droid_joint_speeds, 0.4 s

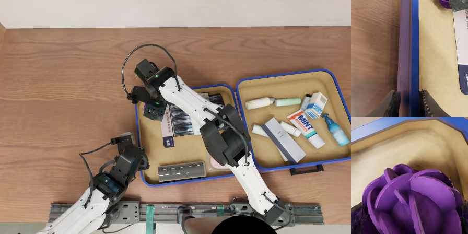R joints 43 140 119 -60 -8 -35, 365 111 51, 3 20 -98, 98 -21 -1, 78. L joints -35 50 7 -7 -12 -45, 206 160 44, 64 -16 -75, 14 -94 32, 15. Camera 18 16 914, 34 2 -94, 1 -100 -2

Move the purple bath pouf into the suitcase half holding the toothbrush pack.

[0.00, 0.03, 0.05, -0.04, 0.00, 0.00, 0.01, 0.00, 0.00, 0.00, 0.00, 0.00, 0.00, 0.92]
